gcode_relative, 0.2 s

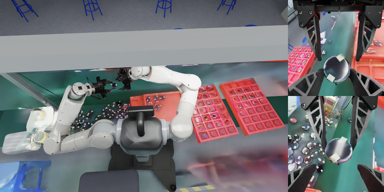R 371 145 363, 7 66 -75, 89 29 34, 71. L 358 191 371, 44 -70 -57, -89 -29 -35, 39. Camera -195 0 1253, 46 -3 -89, -6 -100 0

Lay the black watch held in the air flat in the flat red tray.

T1 G91 G1 X-5.1 Y13.6 Z9.7 A-0.2 B0.1 C0.0 S51.8
T2 G91 G1 X0.0 Y0.0 Z0.0 A0.0 B0.0 C0.0 S0.0
